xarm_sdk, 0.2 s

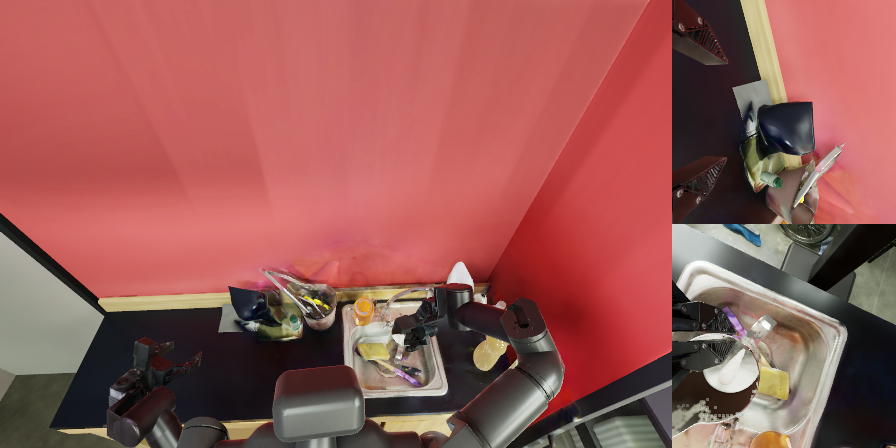R 379 -295 132, -15 24 -96, 93 37 -5, 6. L 364 455 245, 75 -27 -60, -34 -94 -1, 103. Camera -65 -53 1286, 68 0 -73, -3 -100 -3
right.set_servo_cartesian([378.9, -295.4, 132.4, -177.0, -15.9, 111.2])
right.set_gripper_position(51)
left.set_servo_cartesian([364.5, 454.5, 245.2, -179.4, -53.1, -20.6])
left.set_gripper_position(850)

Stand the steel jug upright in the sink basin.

right.set_servo_cartesian([397.5, -336.6, 90.5, -176.9, -14.1, 109.9])
right.set_gripper_position(0)
